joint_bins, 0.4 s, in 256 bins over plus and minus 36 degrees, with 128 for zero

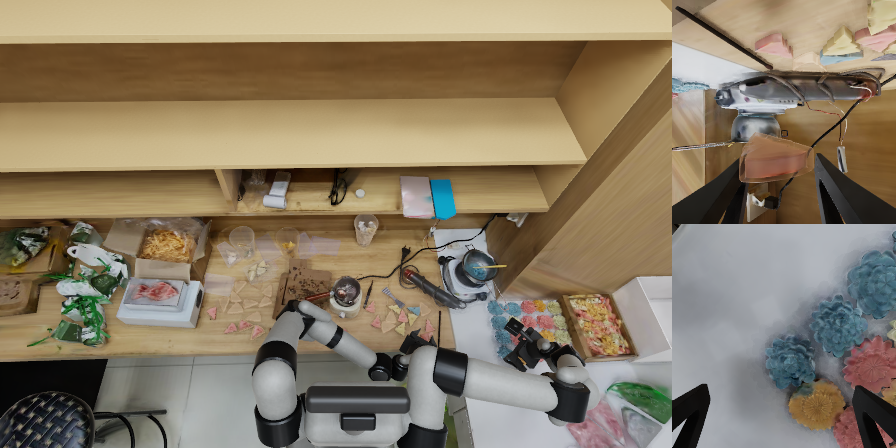R joints -28 100 -64 -82 40 -13 -43, 237 -549 83, 23 24 -94, 71 -71 -1, 89. L joints -51 -8 -113 -95 -106 17 -74, 274 -257 112, 74 -45 -50, 52 85 1, 40. Camera -114 45 1346, 55 -1 -83, 0 -100 1

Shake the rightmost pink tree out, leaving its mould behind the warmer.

128 128 128 128 128 128 128 253 90 151 150 95 159 97 170 106
